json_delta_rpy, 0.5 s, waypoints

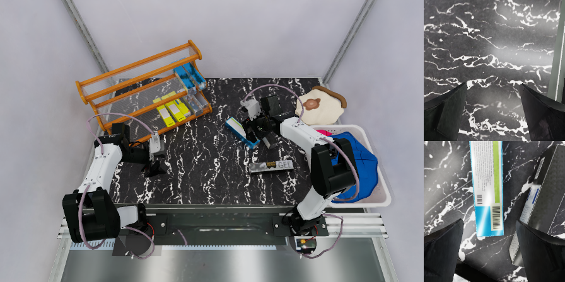R 370 -149 83, 44 40 -81, 67 -75 0, 67. L 207 216 126, 15 -79 -59, -98 -19 0, 68. Camera -170 9 941, 51 2 -86, 1 -100 -2

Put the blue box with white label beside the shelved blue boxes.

{"right": {"position": {"x": -5.4, "y": -2.1, "z": -64.0}, "rotation": {"roll": -0.1, "pitch": 0.8, "yaw": 0.9}, "grip": 0.81}, "left": {"position": {"x": -2.7, "y": -2.4, "z": 6.5}, "rotation": {"roll": -1.0, "pitch": 0.2, "yaw": -0.1}, "grip": 0.81}}
